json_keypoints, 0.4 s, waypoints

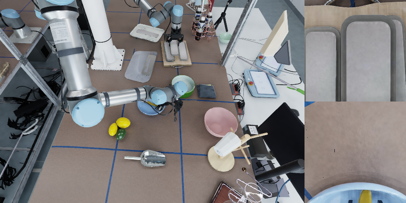R 441 -490 28, -38 17 -91, -40 -91 0, 40. L 558 116 82, 0 0 -100, -100 -6 0, 75. Camera 431 -1119 1007, -3 56 -83, 100 5 0
{"right": {"points": [486.7, -510.3, 136.4, 453.0, -462.1, 27.6, 428.7, -517.1, 27.4]}, "left": {"points": [558.5, 115.7, 201.7, 511.1, 113.0, 81.6, 605.9, 118.7, 81.7]}}

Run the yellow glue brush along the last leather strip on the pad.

{"right": {"points": [486.8, -510.3, 137.2, 446.1, -477.9, 28.4, 435.7, -501.2, 28.3]}, "left": {"points": [619.0, 119.0, 191.7, 572.0, 116.0, 71.9, 664.8, 121.7, 71.4]}}
